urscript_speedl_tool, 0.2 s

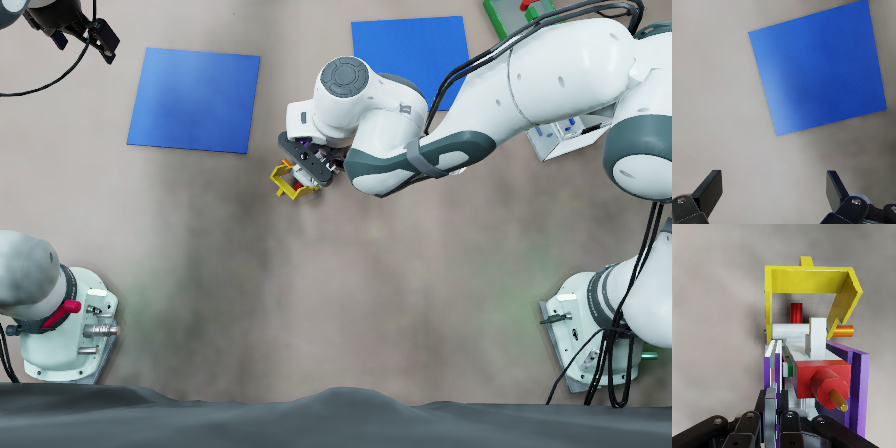R -3 1058 459, -5 100 6, -70 -8 71, 12. L -428 853 574, 0 100 0, 94 0 -33, 88. Camera 1146, 1 96 29, 100 -1 0

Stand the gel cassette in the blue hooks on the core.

speedl(in_tool([0.000, 0.000, 0.000, 0.00, 0.00, 0.00]), a=5) # right
rq_move(255) # right
speedl(in_tool([0.000, 0.000, 0.000, 0.00, 0.00, 0.00]), a=5) # left
rq_move(0) # left
